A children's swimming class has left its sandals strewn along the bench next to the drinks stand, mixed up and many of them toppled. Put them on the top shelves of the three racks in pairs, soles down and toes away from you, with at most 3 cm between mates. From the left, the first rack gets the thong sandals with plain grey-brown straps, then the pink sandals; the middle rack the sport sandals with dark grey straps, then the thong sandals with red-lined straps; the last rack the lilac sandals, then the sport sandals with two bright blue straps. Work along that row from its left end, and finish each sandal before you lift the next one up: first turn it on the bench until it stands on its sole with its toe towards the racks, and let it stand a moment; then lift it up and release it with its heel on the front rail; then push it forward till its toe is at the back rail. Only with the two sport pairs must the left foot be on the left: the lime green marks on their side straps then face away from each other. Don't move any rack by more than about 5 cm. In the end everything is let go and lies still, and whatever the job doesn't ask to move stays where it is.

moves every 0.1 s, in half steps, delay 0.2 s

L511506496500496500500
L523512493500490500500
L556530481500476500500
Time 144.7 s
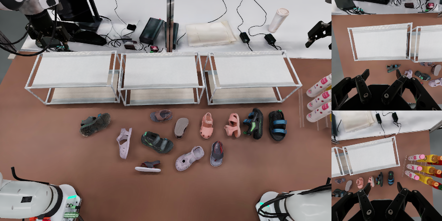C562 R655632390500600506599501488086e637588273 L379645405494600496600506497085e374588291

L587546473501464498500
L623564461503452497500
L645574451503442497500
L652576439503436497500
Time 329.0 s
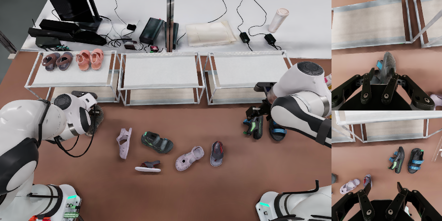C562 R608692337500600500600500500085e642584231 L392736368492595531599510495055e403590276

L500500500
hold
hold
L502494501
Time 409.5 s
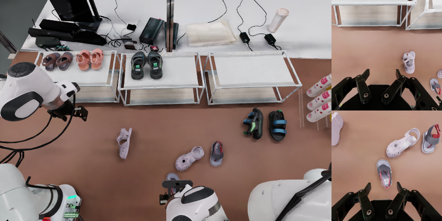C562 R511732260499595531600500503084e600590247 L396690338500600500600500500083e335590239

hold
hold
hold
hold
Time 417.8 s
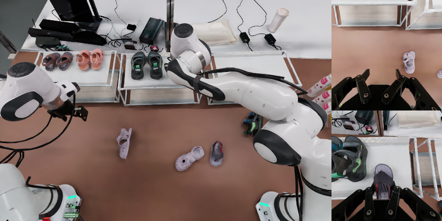C562 R516693408500596526600499504056e589619296 L396690338501600500600499500083e335590239

R502498496
R502498495
R502500495
R503502497
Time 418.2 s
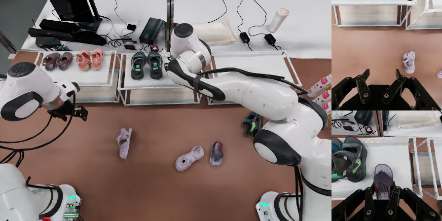C562 R516693408500596527600499503056e589618296 L396690338501600500600499500083e335590239

R503502497
hold
hold
hold
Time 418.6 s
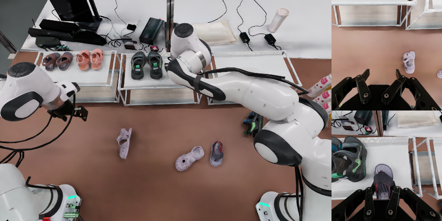C562 R516693407500597526600499503056e589618296 L396690338501600500600499500083e335590239

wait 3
R497504503
R495508502
R489516504501498503490
R487524505
R485530509
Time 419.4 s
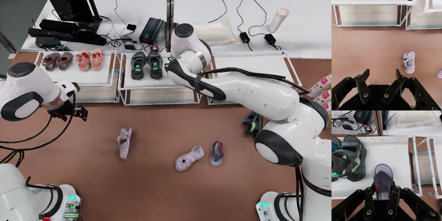C562 R517694407500597526600499503056e589618296 L396690338501600500600499500083e335590239

R486534511
R487530514
R489528515
R488520517
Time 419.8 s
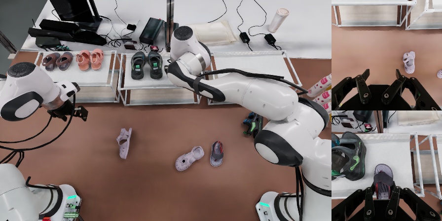C562 R516697406500597525600499503056e589618296 L396690338501600500600499500083e335590239

R488516517
R488512517504498502525
R488512517504498502525
R488512517504498502525
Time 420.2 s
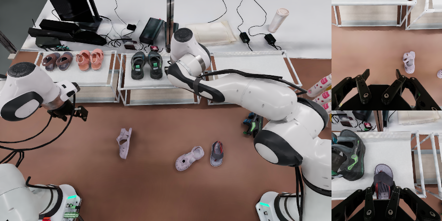C562 R516698406500597525600499503056e589618296 L396690338501600500600499500083e335590239

R488512517504498502518
R489512515
R492510512
R493504510
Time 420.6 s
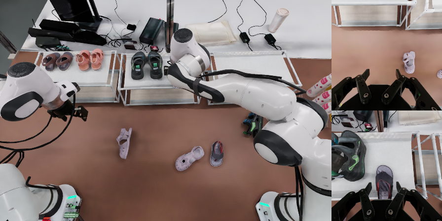C562 R515699406499597526600500504080e589619296 L396690338501600500600499500083e335590239

R496498509
R497494507
R500494504
hold
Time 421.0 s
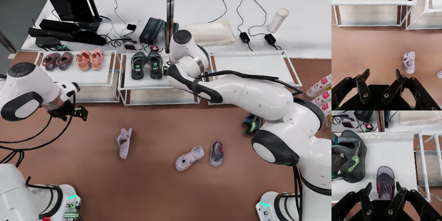C562 R514699408499596527600500504080e588620297 L396690338501600500600499500083e335590239

R503500497
R506500481
R507500466501500498500
R508498427507500499500
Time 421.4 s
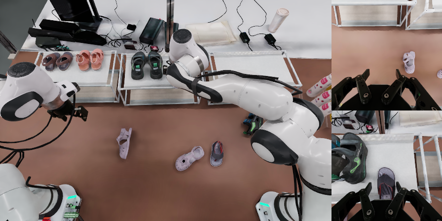C562 R514699408499596527600500504080e588619296 L396690338501600500600499500083e335590239

R510496390511500500500
R514490366513502501500
R524484353513504501500
R532484379511506500496
R536488411510506502500
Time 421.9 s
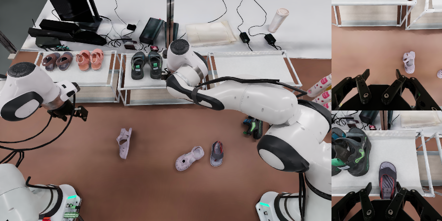C562 R511700398498594534600499506080e589612289 L396690338501600500600499500083e335590239

R536494444510506502483
R533500466510506502487
R526502477509504504471
R519502478509504504483
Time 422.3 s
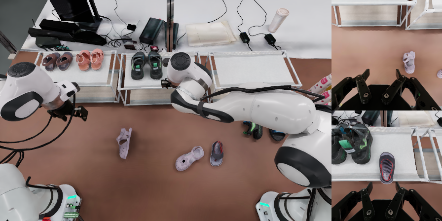C562 R513698389499592539600498506063e592604282 L396690338501600500600499500083e335590239

R516500483507504503472
R515498487507506503487
R515494507505504504487
R512494527503504503500
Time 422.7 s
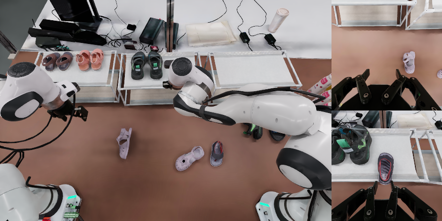C562 R514699390499591542600498506035e592603281 L396690338501600500600499500083e335590239

R510500551
R504506570
R500518588
R494526596
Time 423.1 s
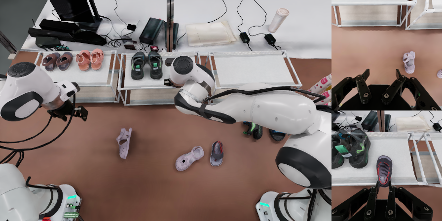C562 R515698396499590544600499504033e592605283 L396690338501600500600499500083e335590239

R489528598496502505500
R483524597494502504500
R479516596493500506500
R477508595493500506500
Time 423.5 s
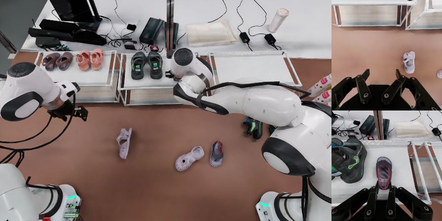C562 R517701411501589546600497503033e589614291 L396690338501600500600499500083e335590239

R477506582495500506500
R477506571495500506500
R477506547495498506500
R476504529495498506500
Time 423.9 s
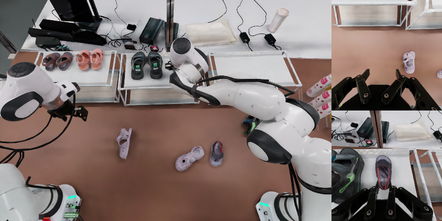C562 R517701424502589546600497503033e587625299 L396690338501600500600499500083e335590239

R479504513495498506500
R481504503494498508500
R485504495492498507500
R488504492492498507500
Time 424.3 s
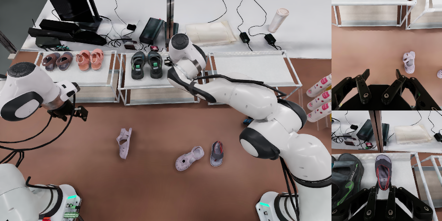C562 R515702429502589546600497503033e586632303 L396690338501600500600499500083e335590239

R488504492492498507500
R489504491493498506500
R491504491496498505500
R492502494
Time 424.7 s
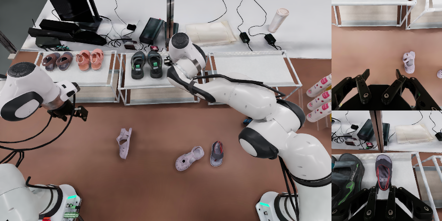C562 R515702429500589545600499503033e586633304 L396690338501600500600499500083e335590239

R495500496
hold
hold
hold
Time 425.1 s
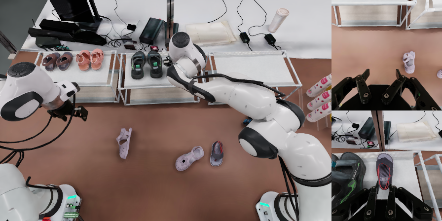C562 R514702428499590544600500504033e586634304 L396690338501600500600499500083e335590239

hold
R502498496
R501498492
R501490478500500500507
R503482464500500500507
R507460435500496500508
R513440407498494499500
R534432379496472498500
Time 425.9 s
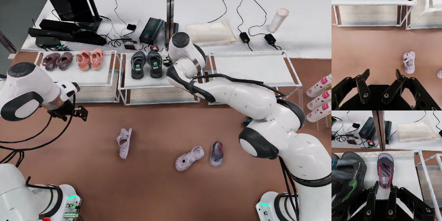C562 R513701427498590544600501505040e586630302 L396690338501600500600499500083e335590239

R554432360495452496500
R578444346495430496507
R595458337493416497507
R602468331493406497511
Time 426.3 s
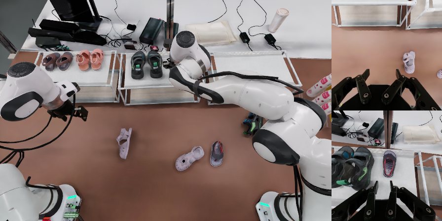C562 R514691414489590542597500525041e593614294 L396690338501600500600499500083e335590239

R606472333494404495505
R603474334496402494509
R597474337498404495505
R593480340499404493508
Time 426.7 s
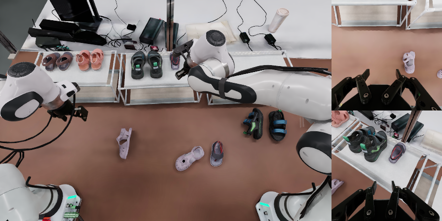C562 R525686395472592527573502569053e608597283 L396690338501600500600499500083e335590239

R595486341500404491500
R594506343500404489508
R595526345500404489500
R595562347502404490508
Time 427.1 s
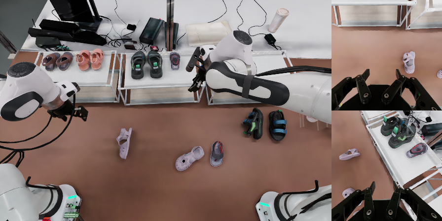C562 R536682375464593509528501596061e617589272 L396690338501600500600499500083e335590239

R594590349501406492500
R594614349501406492508
R596624350502406490500
R597626353504406491508
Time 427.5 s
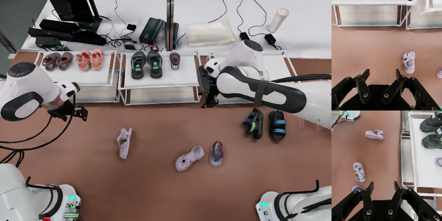C562 R546693356467594492476500597069e621586265 L396690338501600500600499500083e335590239

R597624353506406492500
R594622354508406493508
R592620357510406493500
R586608372512414492507
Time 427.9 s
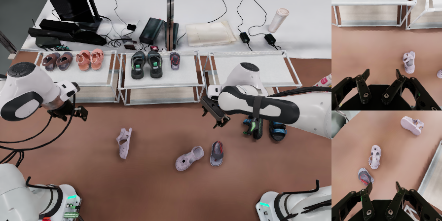C562 R557713337477594477431501573078e622585263 L396690338501600500600499500083e335590239

R584594386514422493500
R571568415514442493500
R558546438512456492500
R545522463510474491500
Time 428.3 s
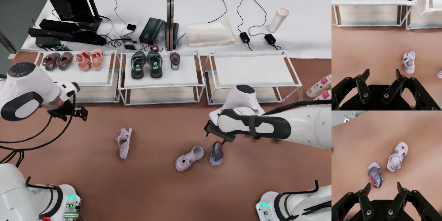C562 R565729321486595472408499540085e621585263 L396690338501600500600499500083e335590239

R536508479510484493500
R530500487510492493500
R529498489510494493500
R530498487508496493500
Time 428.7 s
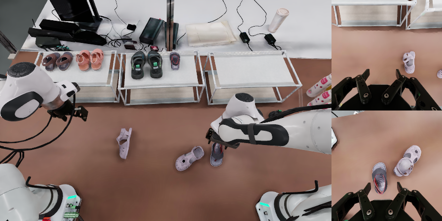C562 R567732318489595472405498531085e621585262 L396690338501600500600499500083e335590239

R530498487508496493500
R525498487507498494500
R518496488506500496500
R510496491
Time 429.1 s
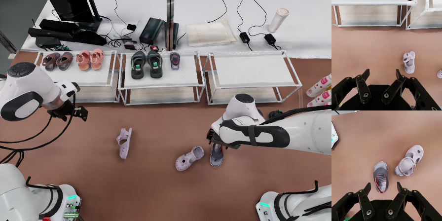C562 R570732317492596474404499528085e621585261 L396690338501600500600499500083e335590239

R506496496
hold
R498502504
R498504505
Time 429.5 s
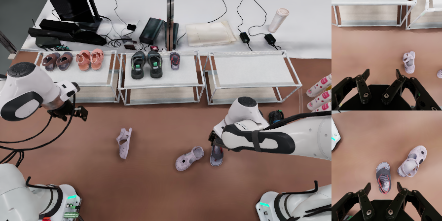C562 R571731316492597476404500528085e622584258 L396690338501600500600499500083e335590239

R497504503
R497504503
R495504502
R495504502
R497504503
R497504503
R497504503
R497504503
R497504503
R497504503
hold
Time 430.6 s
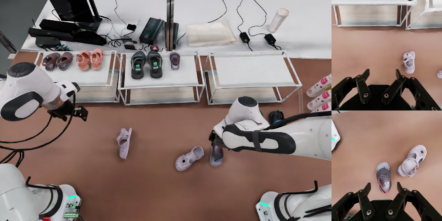C562 R571731316492597476404500529085e622584258 L396690338501600500600499500083e335590239

hold
hold
hold
hold
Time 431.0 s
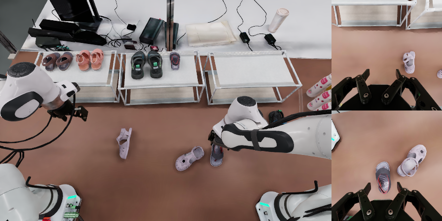C562 R571732316492597475404500529085e622585259 L396690338501600500600499500083e335590239

hold
R503502497500498500500
R504506495500494500500
R506516492500486500500
R507528485500480500500
R505546480500478500500
R504560477499480502500
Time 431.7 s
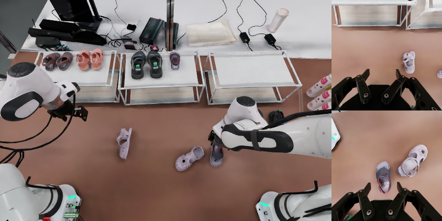C562 R571733316494597475403501526085e621585260 L396690338501600500600499500083e335590239

R502568477499486502500
R502568477499490502500
R501558478499492502500
R499546482501494503500
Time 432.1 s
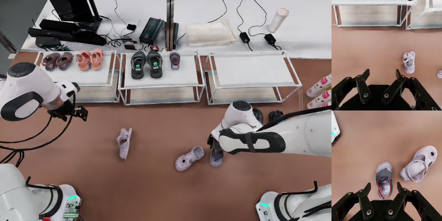C562 R571741314496597474402501520085e618587265 L396690338501600500600499500083e335590239

R498530484501494503500
R499518487500496504500
R499508488500496504500
R500504491502496505500
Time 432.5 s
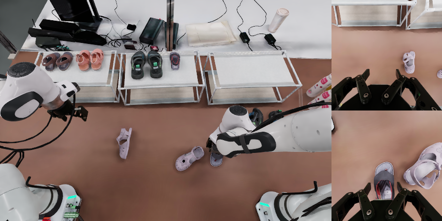C562 R571747312497596474402502519085e615589270 L396690338501600500600499500083e335590239

R499502493502496505500
R500502491502496505500
R500502489500496504460
R500502489500496504460
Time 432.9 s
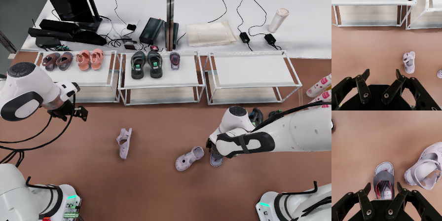C562 R571747313497597474402502519085e615589270 L396690338501600500600499500083e335590239

R500502489500498504460
R500500491500500504460
R500500491499500502460
R500500491499500502460
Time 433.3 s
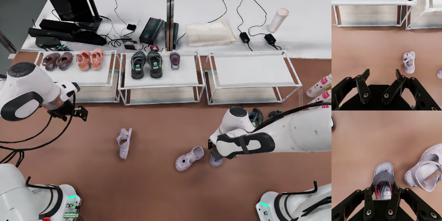C562 R571748312496597474401501517059e615589270 L396690338501600500600499500083e335590239

R499500493500500500460
R499500493
R499500493
R499500493
R499500493
R499494493
R500490491
R500476496500506500490
R501464498500510500490
R502460510500532500490
R504458521500552500490
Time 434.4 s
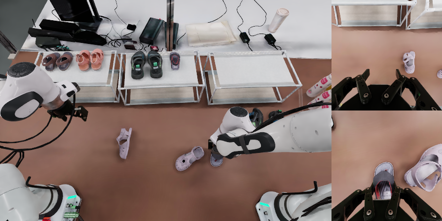C562 R571747312496597475401500517059e616588270 L396690338501600500600499500083e335590239

R509462533498572499490
R514470541498584499490
R516476549500592500490
R514480552501594498490
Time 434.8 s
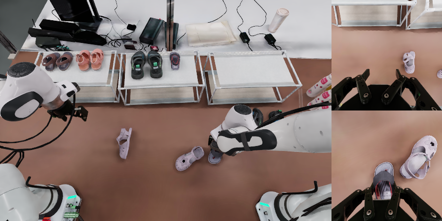C562 R571745316488596476410500544059e617588269 L396690338501600500600499500083e335590239

R515482550501596498490
R513482550498596499490
R510484551498596499490
R510484551498594499490
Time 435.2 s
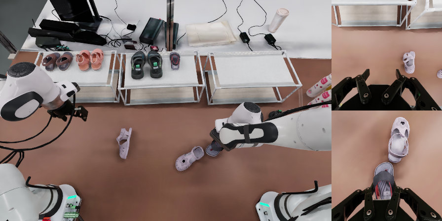C562 R572744323479597485440500580059e618588269 L396690338501600500600499500083e335590239

R509486552498594499490
R509488552497596501490
R507490553499596502490
R507494553499596502490
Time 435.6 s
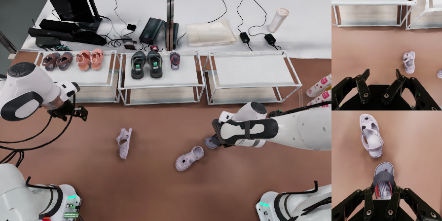C562 R574743331475597496482500598059e618588269 L396690338501600500600499500083e335590239

R505498553497594501490
R501500551497594501490
R499500552497594501490
R497500556497594501490
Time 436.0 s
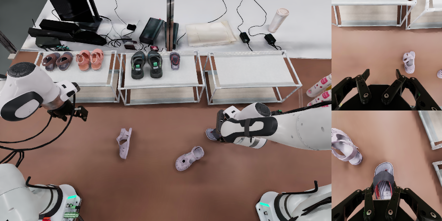C562 R577742338476597508529499596059e617588270 L396690338501600500600499500083e335590239

R495500559499594502490
R496500564499592502490
R497502566499590502490
R497502566500590500490
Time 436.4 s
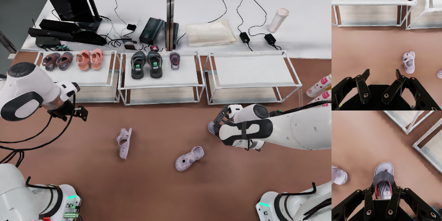C562 R578742344482597518571500571059e614589271 L396690338501600500600499500083e335590239

R498502567500590500490
R498502567501588498490
R497508560501574498490
R497512551499560497490
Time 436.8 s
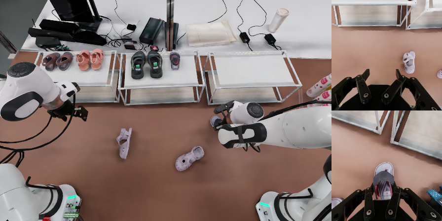C562 R579742351491597524595501532059e608591272 L396690338501600500600499500083e335590239

R498520539499538497490
R500524530497524497490
R500522524497514497490
R498516519498510499490
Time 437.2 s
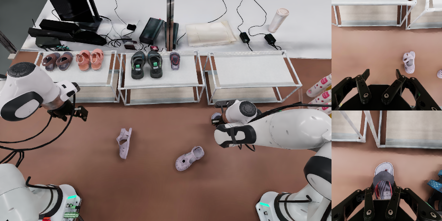C562 R579744355497596526600501509059e601594272 L396690338501600500600499500083e335590239

R494508517498508499490
R491504516499506502490
R490500517499506502527e503504512
R491498516499506502527
